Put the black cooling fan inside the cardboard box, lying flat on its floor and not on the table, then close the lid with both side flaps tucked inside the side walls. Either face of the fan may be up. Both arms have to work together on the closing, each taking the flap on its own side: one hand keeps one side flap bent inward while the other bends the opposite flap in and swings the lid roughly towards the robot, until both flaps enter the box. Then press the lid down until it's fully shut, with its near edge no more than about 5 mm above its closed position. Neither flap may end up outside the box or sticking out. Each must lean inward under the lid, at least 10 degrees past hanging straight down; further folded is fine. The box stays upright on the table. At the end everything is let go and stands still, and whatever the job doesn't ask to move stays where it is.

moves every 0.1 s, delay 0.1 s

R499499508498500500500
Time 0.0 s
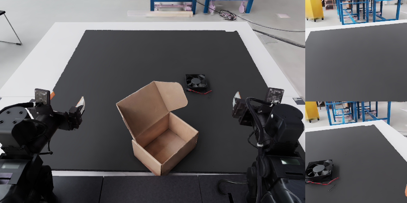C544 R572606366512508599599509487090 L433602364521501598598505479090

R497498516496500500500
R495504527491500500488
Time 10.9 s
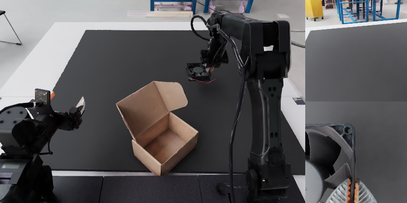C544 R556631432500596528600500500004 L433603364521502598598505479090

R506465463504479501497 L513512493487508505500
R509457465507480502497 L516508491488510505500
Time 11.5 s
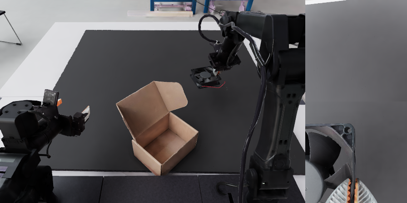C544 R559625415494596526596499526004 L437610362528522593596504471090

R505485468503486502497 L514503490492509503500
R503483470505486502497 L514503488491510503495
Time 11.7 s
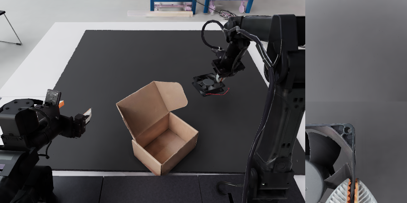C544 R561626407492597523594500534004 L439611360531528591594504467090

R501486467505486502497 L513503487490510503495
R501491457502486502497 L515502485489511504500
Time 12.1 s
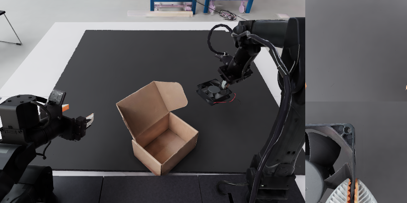C544 R562624396489597523589500545004 L442613357536538585591502460086

R493492462502486503497 L512503484490510503500
R490493454500484503497 L514502482489511503500
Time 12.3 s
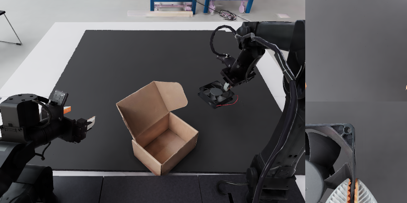C544 R563623393488596524588499548004 L443614356538542583590502457086

R491491463501487503497 L513500485492510502500
R488492463500488503497 L512501483491510502500
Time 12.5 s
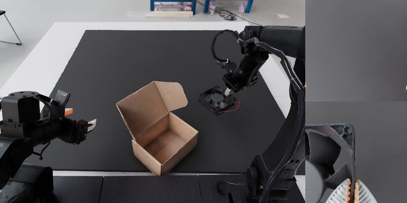C544 R561623385486596522583499556004 L445614354541548577588500453086

R484495460499489503497 L512501481490510502500
R481496453498488503497 L513500479489511502500
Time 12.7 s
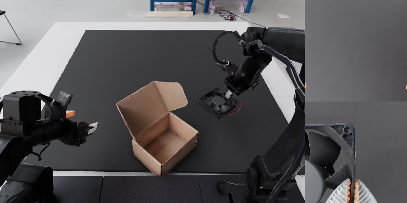C544 R561622380484596523580499560004 L446615352543552574586499450086

R483495461498490503497 L511499482491510501500
R477495463498496503497 L510500480490510501500
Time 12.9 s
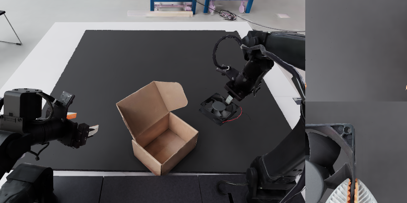C544 R560622375484596522578499563004 L447615350545555570585498447086

R473496463498503503497 L511500477489511502500
R470498460498507502497 L512498475488512502500
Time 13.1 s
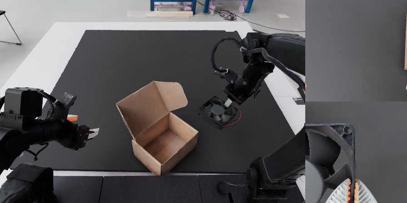C544 R556621369482596521574499567004 L448616347548560564582495444086

R469497464499508502497 L512497474488513501495
R467498469499507501497 L510497474487512501495
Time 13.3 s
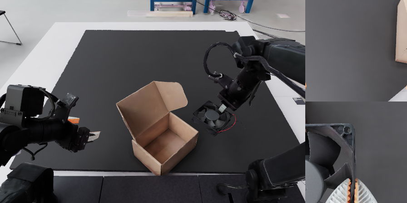C544 R550620363481596522574499567004 L450615344550564558579493440085

R465499473499506501497 L509497473487512501500
R475500480498506501497 L508497478490510500500
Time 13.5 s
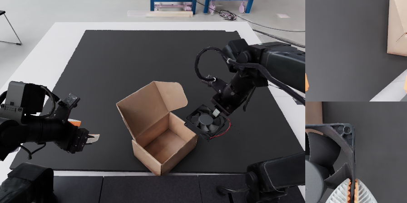C544 R543620359481596522573499568004 L451615341552568552577489437082

R475500487499507501497 L508495481492509500500
R471500491500507501497 L508493484494508500500
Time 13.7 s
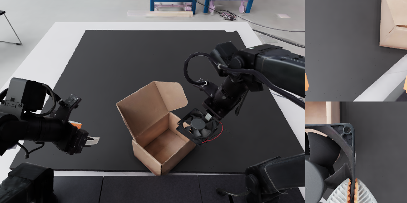C544 R538620356480596521573500568004 L451615339553571546575487435082

R465500493500505501497 L508490486495508499500
R469500496500506501497 L507490489496507499500
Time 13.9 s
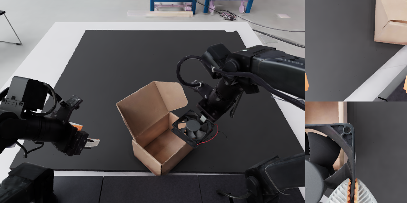C544 R533620354481596521573500569004 L452614337554573542573485433082

R475498503501506501497 L505493491497505499500
R478494508502505502497 L504495493498504499500
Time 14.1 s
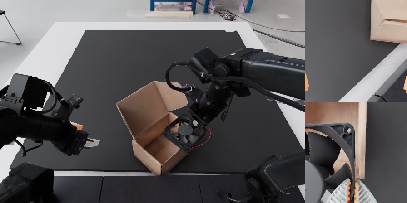C544 R529622352481596518572501569004 L452614337555573541572484432082

R479491511503504502497 L504495494499504499500
R481492510503503502497 L504495495500504498500
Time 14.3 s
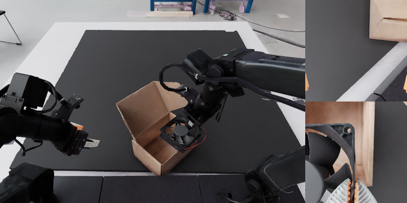C544 R525622352482597518573501568004 L453614336554574539571484432082

R484493508503502502497 L504495495500504498500
R487493507502502502497 L504496496500503498500
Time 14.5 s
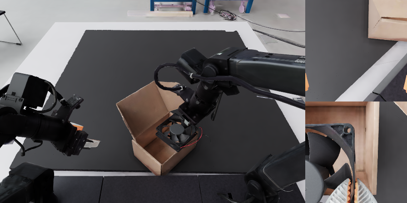C544 R523622353482597519573501568004 L453613336555574539571483431082

R488493507502502502497 L502497497
R487492506502502502497 L501498499
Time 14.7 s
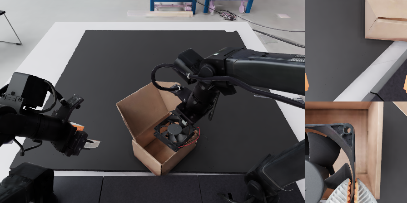C544 R521623353482597518573500568004 L453613335556573538569483430082

R487493506502501502497
R489493505502501502497
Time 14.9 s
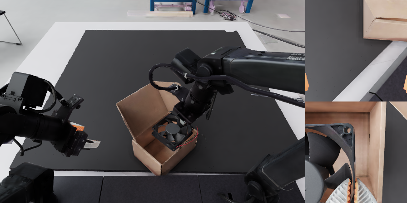C544 R520623354482597518573501569004 L454613335557573537569482430082

R492493505502502502497
R494492504502502502497
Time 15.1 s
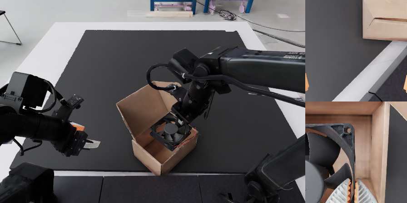C544 R518623354482597518572501569004 L454612335557573537568482429082

R495492504502502502497
R496492505502502502497
